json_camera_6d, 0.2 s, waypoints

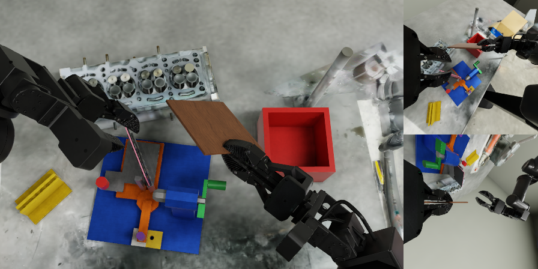R 50 26 768, -77 -59 22, 42 -75 -51, 5. L -135 -1 731, 40 28 87, -68 73 8, 30. Camera 993, 0 -32 -95
{"right": {"position": [0.050, 0.026, 0.768], "rotation": [-0.470, 0.304, -0.829, 0.423, -0.746, -0.514], "gripper": 0.005}, "left": {"position": [-0.135, -0.001, 0.731], "rotation": [0.611, 0.626, -0.484, -0.683, 0.726, 0.078], "gripper": 0.030}}

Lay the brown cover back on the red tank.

{"right": {"position": [0.101, 0.040, 0.795], "rotation": [-0.680, 0.353, -0.643, 0.342, -0.622, -0.704], "gripper": 0.000}, "left": {"position": [-0.135, 0.012, 0.778], "rotation": [0.531, 0.787, -0.316, -0.830, 0.557, -0.007], "gripper": 0.030}}
